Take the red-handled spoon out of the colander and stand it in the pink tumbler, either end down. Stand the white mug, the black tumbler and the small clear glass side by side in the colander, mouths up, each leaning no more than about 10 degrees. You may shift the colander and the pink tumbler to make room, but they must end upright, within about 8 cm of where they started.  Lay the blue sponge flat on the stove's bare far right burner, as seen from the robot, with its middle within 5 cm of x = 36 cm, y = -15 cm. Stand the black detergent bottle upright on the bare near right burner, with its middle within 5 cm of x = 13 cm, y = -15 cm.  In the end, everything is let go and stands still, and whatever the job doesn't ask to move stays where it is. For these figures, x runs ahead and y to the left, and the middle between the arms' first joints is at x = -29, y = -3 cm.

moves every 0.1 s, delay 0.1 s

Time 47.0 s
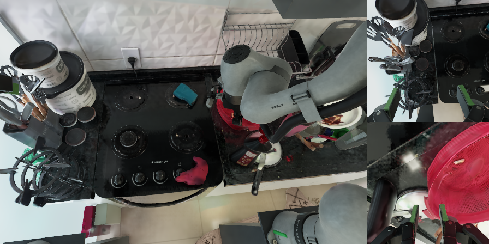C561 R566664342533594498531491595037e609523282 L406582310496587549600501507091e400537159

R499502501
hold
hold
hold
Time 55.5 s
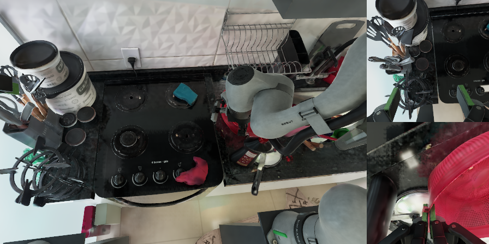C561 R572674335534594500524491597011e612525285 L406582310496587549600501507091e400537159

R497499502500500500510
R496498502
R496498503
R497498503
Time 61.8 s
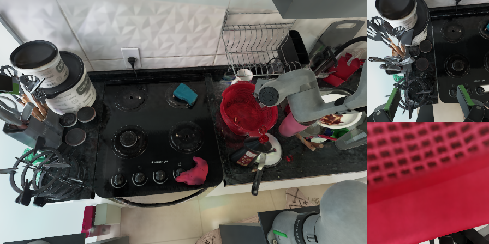C561 R631671399560551561445471578027e635545297 L406582310496587549600501507091e400537159

R501497504
R501496504501501498472
R501496503501501498472
R500496502501501498476
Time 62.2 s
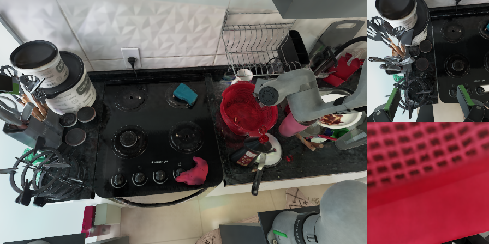C561 R631671399560551561445471578013e635546297 L406582310496587549600501507091e400537159

R499498501501501498486
R499498501501501499490
R499497501501501499490
R499497501501500499490
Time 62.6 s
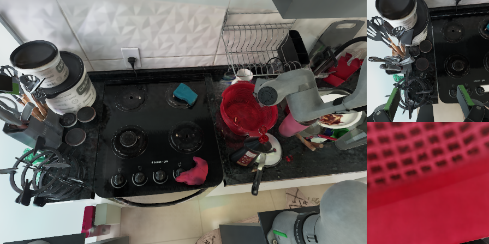C561 R631671399561550561445471578009e635546298 L406582310496587549600501507091e400537159

R499498501
R499498501
R500498501
R500498501
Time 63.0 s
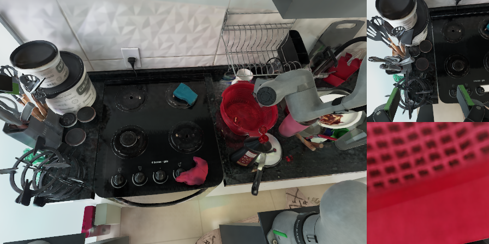C561 R631671399561550561445471578009e635546298 L406582310496587549600501507091e400537159

R499498499
R497498498
R494498495
R491498493
R490497489
R489497485
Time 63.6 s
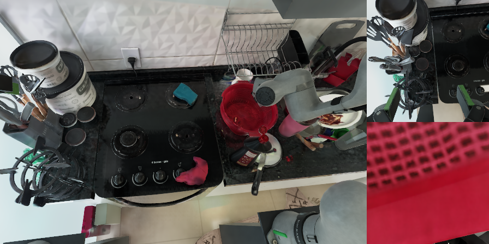C561 R629670400561549562444471578009e634546298 L406582310496587549600501507091e400537159

R490495482
R491492480
R493489480
R494486481
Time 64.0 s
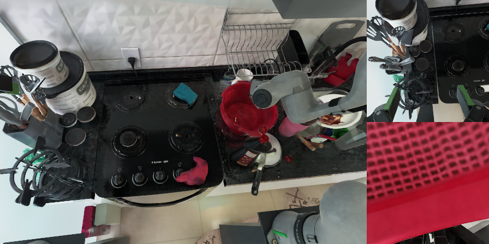C561 R626671397560550562443471577009e634546298 L406582310496587549600501507091e400537159

R498486483
R501488486
R504490487
R504492488
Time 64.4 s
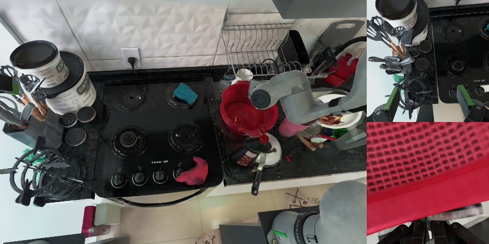C561 R624669396560549563443471577009e633544297 L406582310496587549600501507091e400537159

R504494489
R504494489
R504494490
R503495493
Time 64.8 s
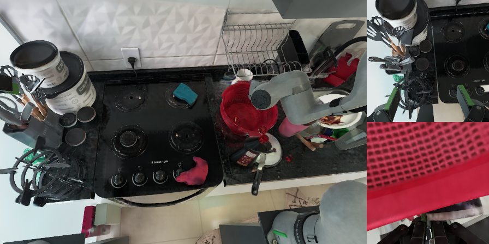C561 R624668394561549562444471578009e632543296 L406582310496587549600501507091e400537159

R502497496
hold
hold
R499502502
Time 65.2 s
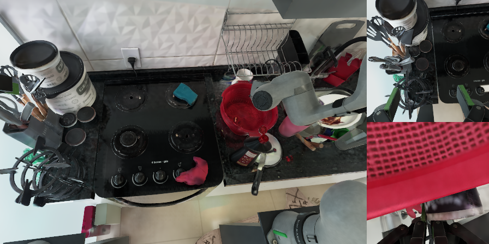C561 R625666393562549562445471578009e631540295 L406582310496587549600501507091e400537159

R498503502
R498503502
R503499494494500498490
R508496487489499495490
R514489477482498490490
R518483471477496486490
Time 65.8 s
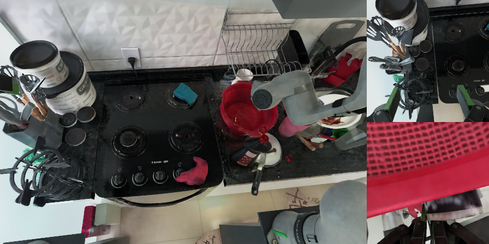C561 R627666390564551557445479581009e630539294 L406582310496587549600501507091e400537159

R518479468477496485490
R516477468479495485490
R513477471484495487490
R511477473488496489490
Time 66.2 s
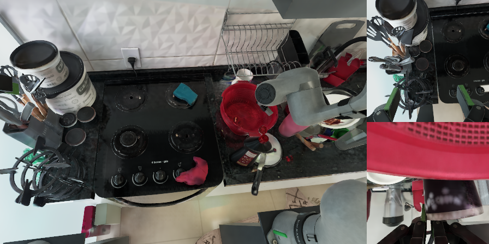C561 R632661381570553548442503582009e627533289 L406582310496587549600501507091e400537159

R509476475493496491490
R508475477497497492490
R505473479502497494490
R504471480505497495490
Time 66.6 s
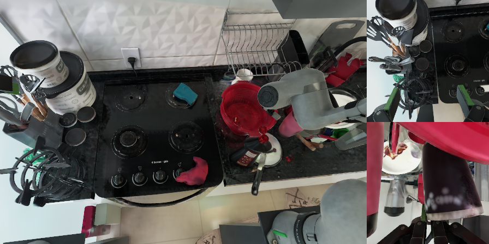C561 R634656375573550547442510581009e623527284 L406582310496587549600501507091e400537159

R500468479510498498490
R497465479514498499490
R493466480516498501490e464474463
R490467481517497501490e461477463
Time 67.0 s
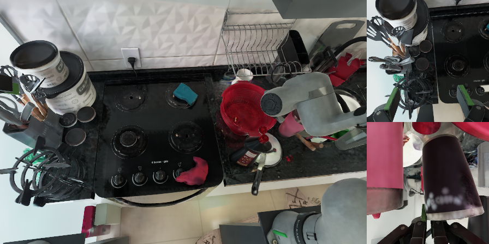C561 R634648368574543552442502581009e615521275 L406582310496587549600501507091e400537159

R489472484515497502490
R489476485513496502490
R487479488511496503490
R486481489510496504490
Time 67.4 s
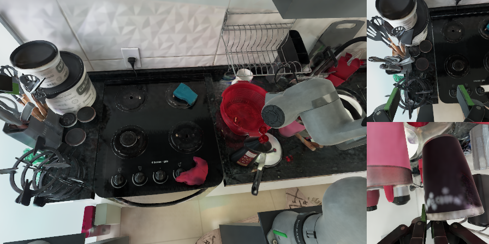C561 R630642363572539558441489580009e605516267 L406582310496587549600501507091e400537159

R485482491508496504490
R484484491507497505490
R480486490506497506490
R476488490506497508490
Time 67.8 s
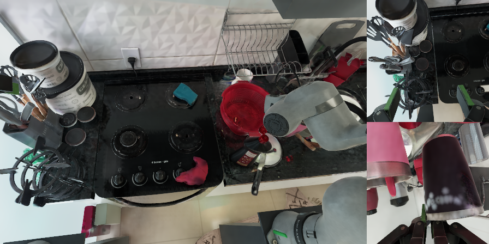C561 R625640359568540562440481578009e595513259 L406582310496587549600501507091e400537159

R464497494502495513490
R453505498498493517490
R452520512491493517490e507501507
R455533525485493515490e552505539
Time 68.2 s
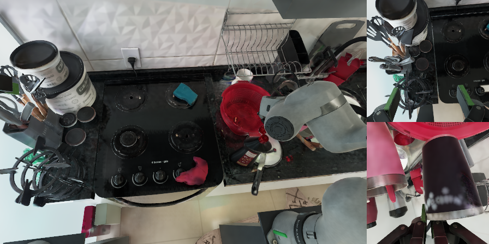C561 R613642357558550565439473575009e589513255 L406582310496587549600501507091e400537159

R465543537482494508490
R476541535484496505490
R482552538483498501490e612538588
R487557532485500499490e601548587
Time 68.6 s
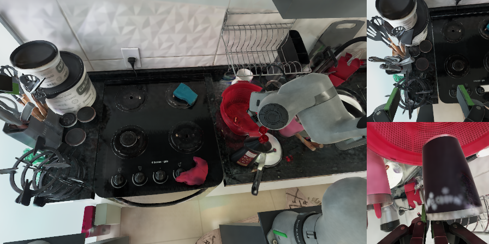C561 R606647363553557563436479574009e598514262 L406582310496587549600501507091e400537159

R489560529486501498490
R489555522489500500490
R491547517492499500490
R494535514495498500490
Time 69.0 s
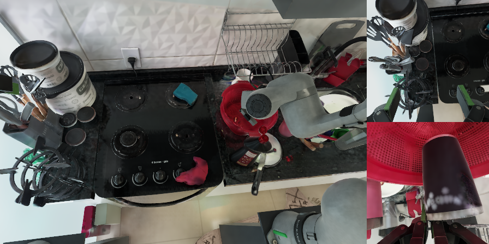C561 R604659368555563555437488577009e617523280 L406582310496587549600501507091e400537159

R496525512497498499490
R497516512498498499490
R497510511499498498490
R497507511499497498490
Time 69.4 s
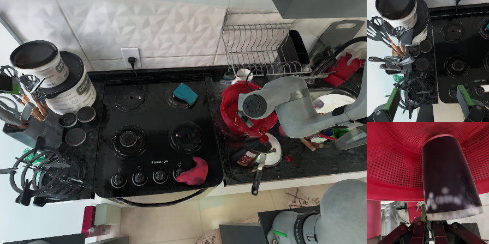C561 R603666369554565553438489578009e623529286 L406582310496587549600501507091e400537159

R498505511500497498490
R498505511500497498490
R499505510500497498490
R499506508
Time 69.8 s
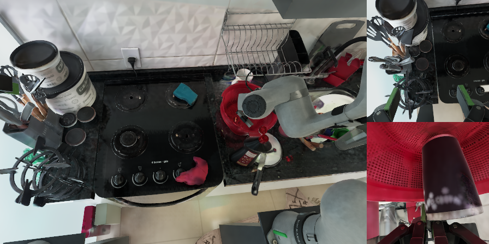C561 R603666370554564554437489577009e623530287 L406582310496587549600501507091e400537159

R499505505
R499504503
R500502501
hold
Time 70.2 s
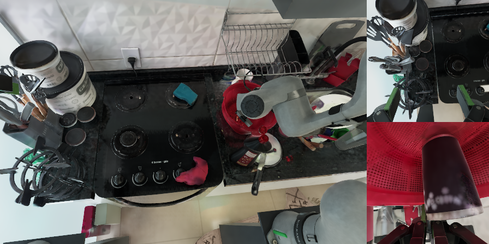C561 R602667372554564554436490576009e624531289 L406582310496587549600501507091e400537159

hold
R501498499
R501498499
R501498499
R501498499
R501498499
R501498499
R501498499
R501498499
R501498499
R501498499
R501498499
R501498499
hold
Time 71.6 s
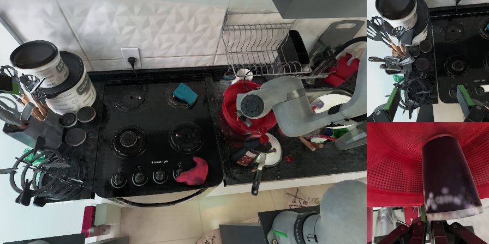C561 R603667372554564554436490576009e624532289 L406582310496587549600501507091e400537159

hold
hold
hold
hold
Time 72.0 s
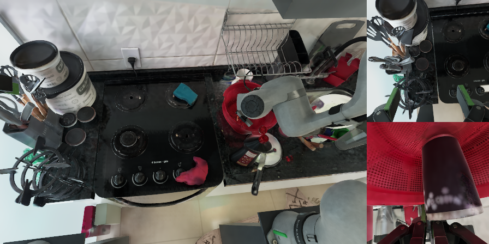C561 R603667372554564554435490576009e624531289 L406582310496587549600501507091e400537159

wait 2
R501499501
R502499503
R504499504
R506500506
R506501507
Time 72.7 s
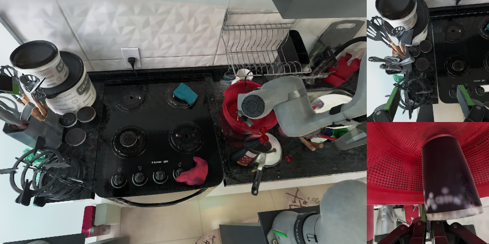C561 R604667372555564554436490576009e624531289 L406582310496587549600501507091e400537159

R506502507
R504503507
R502503506
R500503506
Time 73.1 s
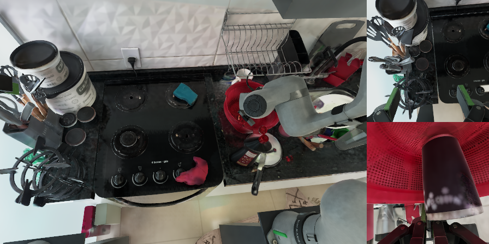C561 R606666372555563554436490576009e625531288 L406582310496587549600501507091e400537159

R499503505
R499503505
R499503505
R499503505
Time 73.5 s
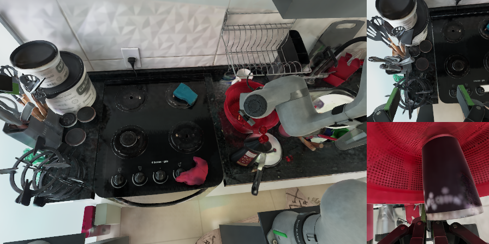C561 R606667373555563554436490576009e625531288 L406582310496587549600501507091e400537159

R499503504
R499502503
R498502501
R498502500
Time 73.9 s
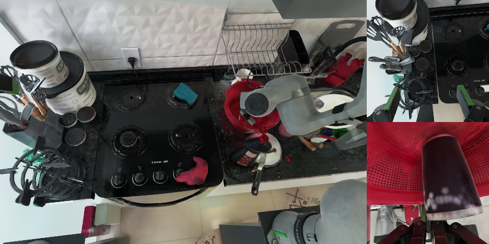C561 R606667374554564555436490576009e625531288 L406582310496587549600501507091e400537159

R498503500
R498503500
R498502500499500500516
R499502500499500500516
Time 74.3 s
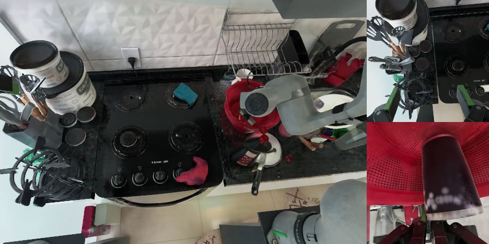C561 R606667374554564554435490576009e625531289 L406582310496587549600501507091e400537159

R499501500500501500516
R500501499500501500506
R500501499
R500501498
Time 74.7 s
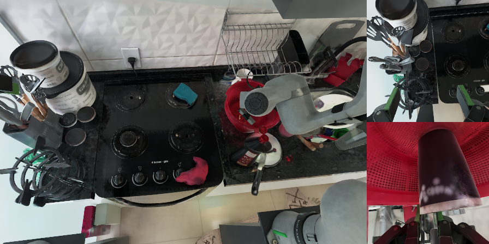C561 R606667374554564555435490576025e625532289 L406582310496587549600501507091e400537159

R500501498
hold
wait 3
R497494495
R493489491
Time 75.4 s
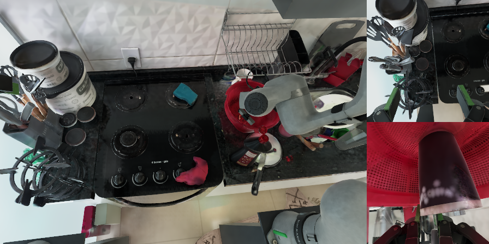C561 R605668374554565554436490576025e625532289 L406582310496587549600501507091e400537159

R486481487500500499500
R482474483499499499500
R480467483496495500500
R480462484494491501500
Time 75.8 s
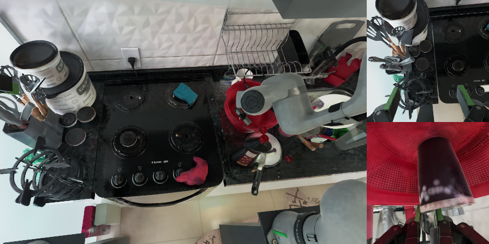C561 R599664371553567552437491577025e622529286 L406582310496587549600501507091e400537159

R476456486489487503500
R473451485486484505500
R475453485486484504500
R480458485489485502500e408465430
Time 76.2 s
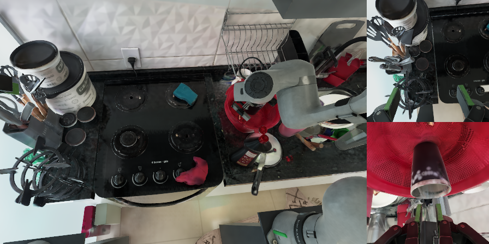C561 R589654370542576549430493571025e616521276 L406582310496587549600501507091e400537159

R489472482491488499500e379478434
R496478486496491497500
R499479488497492496500e417494451
R500480482496492495500e428499448
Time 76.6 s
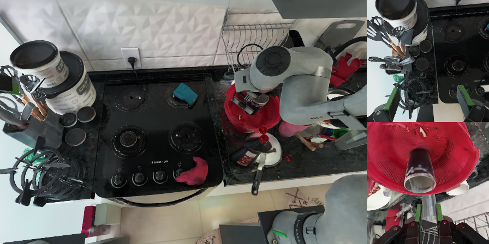C561 R582644367533583545423496563025e595514259 L406582310496587549600501507091e400537159

R497476478496491495500
R490463471500490492500
R485453463503490490500
R481453459512492480500
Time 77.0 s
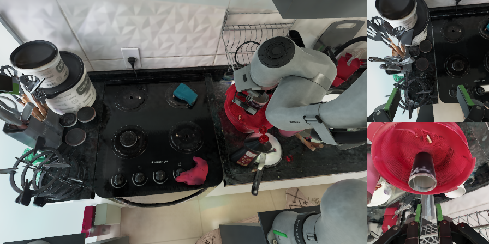C561 R578638362532585542419502558025e582514247 L406582310496587549600501507091e400537159

R482455457521494470500
R485470467527498462500
R491484478532502459500
R492503503527503464500e402574463
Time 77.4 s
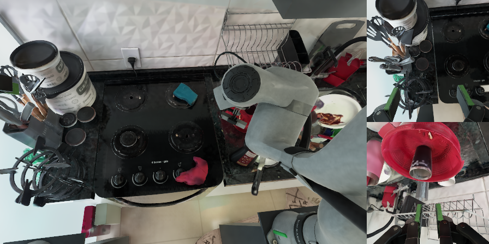C561 R564628350548565559416515553025e564522223 L406582310496587549600501507091e400537159

R491519526520504470500e406572500
R487531550504504484500
R483541563491506497500
R485548570486511505500
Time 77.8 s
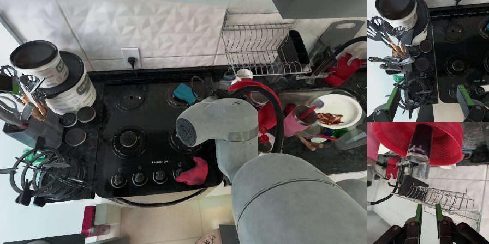C561 R556636357561545566421525556025e543537224 L406582310496587549600501507091e400537159

R487552571485515507500
R495553567490520504500
R500554563495523499500
R507551557499522494500
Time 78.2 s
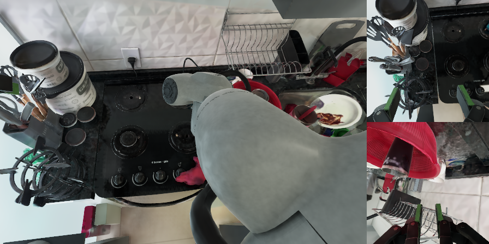C561 R550647378566556550429524566025e535545249 L406582310496587549600501507091e400537159

R512552553501521491500
R518551549502518489500
R523549547502517489500
R527545545502515491500e500570560
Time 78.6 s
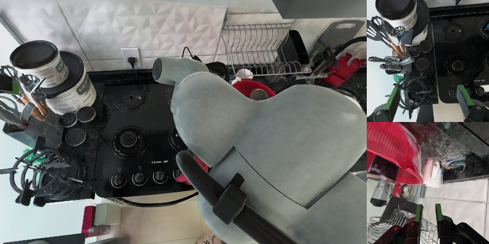C561 R550656392576552538444524579025e530561268 L406582310496587549600501507091e400537159

R530541543502514492500e509564559
R532537539501512494500
R534534535501512495500
R534531529500510496500
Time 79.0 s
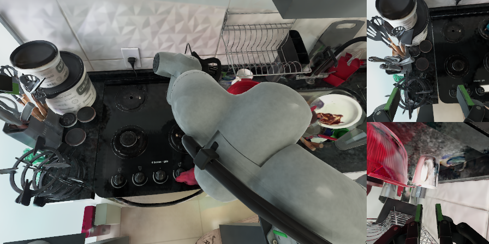C561 R554661403582547533452525584025e531574279 L406582310496587549600501507091e400537159

R533529524499509497500
R533528520497508497500
R533527517496507498500
R534527515495506498500
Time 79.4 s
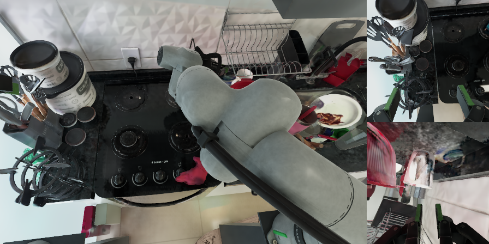C561 R558663412585545528458523588025e535581288 L406582310496587549600501507091e400537159

R535526513495506498500
R536526511494505499500
R536526510494505499500
R535525508494504500500
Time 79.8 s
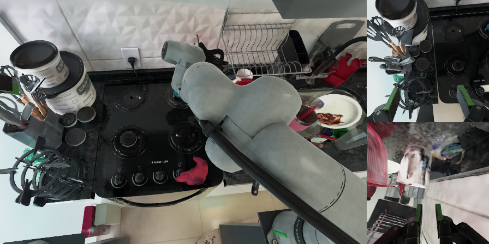C561 R564663418585545525461524589025e539586295 L406582310496587549600501507091e400537159

R534525506494504500500
R532525504494504500500
R531525503494503501500
R530525501494503501500
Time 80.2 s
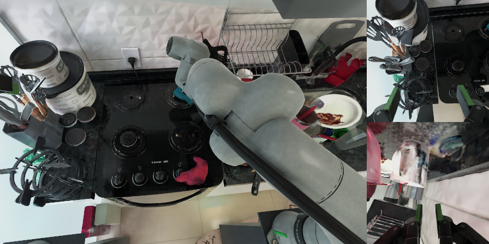C561 R568663421585546524462524589025e542587298 L406582310496587549600501507091e400537159

R529525500494503501500
R526525498495503500500
R523526496495502500500
R521526495495502500500
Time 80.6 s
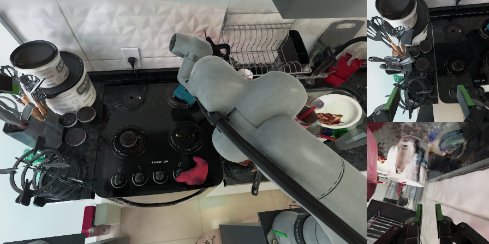C561 R570663423585547523462524589025e544587299 L406582310496587549600501507091e400537159

R520526494495502500500
R520526495495502500500
R521526495495502500500
R519522496496502499500
R513515498
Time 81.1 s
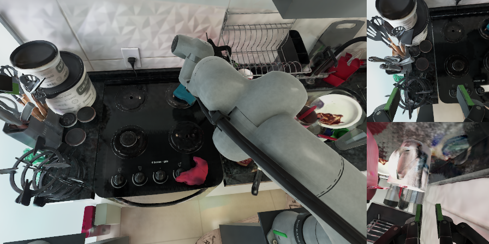C561 R574668421585548520464528589025e545588300 L406582310496587549600501507091e400537159

R505507500
hold
R496497501
R497497500
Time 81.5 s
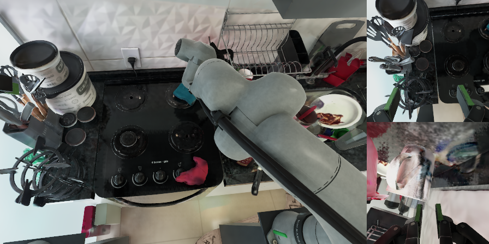C561 R575670421586548519464529589025e546590301 L406582310496587549600501507091e400537159

R499498499
R501498498
R501499498
R501499498
R501499498
R501499498
R501499498
R501499498
R501499498
R501499498
R501499498
R501499498
R501498499
R500498499
R500498499
hold
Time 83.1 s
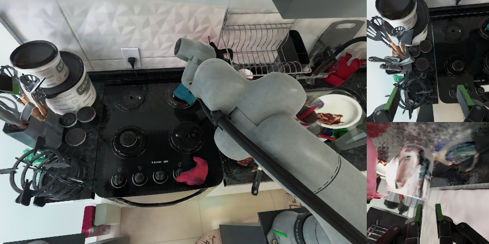C561 R575670421586548519464529589025e546590301 L406582310496587549600501507091e400537159

hold
hold
hold
hold
